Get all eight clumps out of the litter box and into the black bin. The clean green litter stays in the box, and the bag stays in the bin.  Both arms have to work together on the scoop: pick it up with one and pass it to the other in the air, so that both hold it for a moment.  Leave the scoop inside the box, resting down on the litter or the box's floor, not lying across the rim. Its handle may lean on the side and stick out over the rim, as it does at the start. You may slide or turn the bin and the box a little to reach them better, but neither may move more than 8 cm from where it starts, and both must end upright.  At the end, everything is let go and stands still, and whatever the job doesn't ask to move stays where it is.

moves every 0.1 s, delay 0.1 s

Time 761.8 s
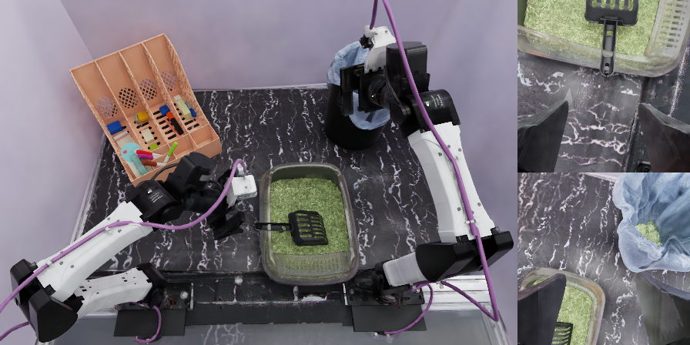C559 R553648391478551583596498527078 L485692335573567514519499402074

hold
hold
hold
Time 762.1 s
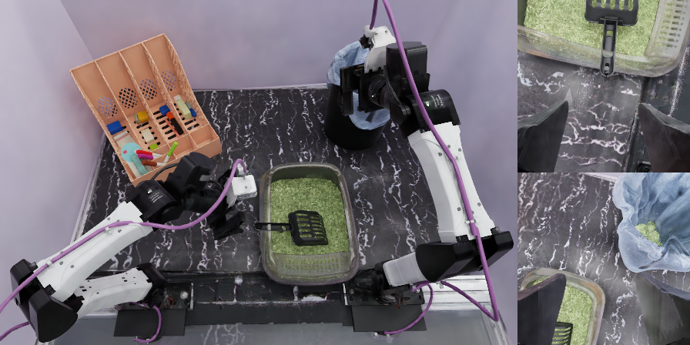C559 R553648391478551583596498527078 L485692335573567514519499402074

done
